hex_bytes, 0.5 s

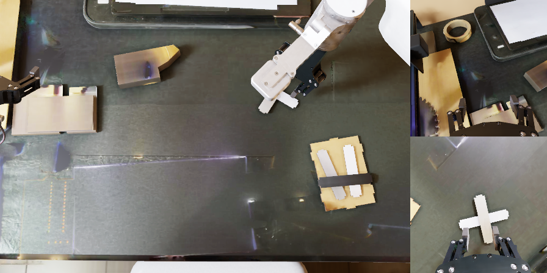R 128 806 320, -24 96 -16, -74 -7 67, 36. L -318 719 309, 19 60 78, 97 3 -25, 71. Camera 856, -2 96 27, 100 2 0

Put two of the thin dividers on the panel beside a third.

8098418789217B566C820800800800800800800000
